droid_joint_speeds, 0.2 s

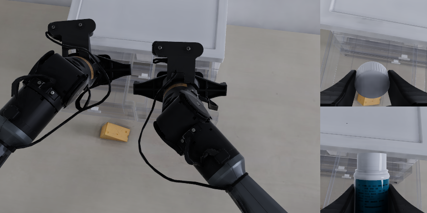R joints 39 108 -103 -30 59 49, 406 -8 260, 66 6 -75, 10 -99 2, 31. L joints -30 96 -88 17 60 -40, 406 161 257, 53 3 -85, 15 -99 6, 34. Camera 99 -13 882, 36 5 -93, 14 -99 0

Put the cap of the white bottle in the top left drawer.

[-0.12, 0.28, -0.20, 0.33, 0.17, -0.16, 0.80, 0.10, 0.28, -0.09, -0.22, 0.08, 0.22, 0.77]
